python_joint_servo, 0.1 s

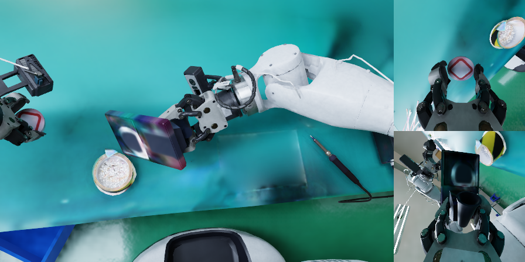R joints -12 -71 -12 -69 91 21 46, 369 131 187, -27 92 -30, -58 -40 -71, 56. L joints 14 -17 -1 -85 25 -41 -40, 429 401 133, 20 -28 -94, -84 -54 -2, 59. Camera 181 174 867, 26 -14 -95, -11 -99 11
right.servo_j([-0.207, -1.235, -0.204, -1.197, 1.593, 0.362, 0.803])
right.gripper.move(0.056)
left.servo_j([0.242, -0.296, -0.020, -1.487, 0.433, -0.724, -0.700])
left.gripper.move(0.059)

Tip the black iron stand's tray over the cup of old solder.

right.servo_j([-0.104, -1.284, -0.232, -1.166, 1.513, 0.426, 0.838])
right.gripper.move(0.016)
left.gripper.move(0.049)
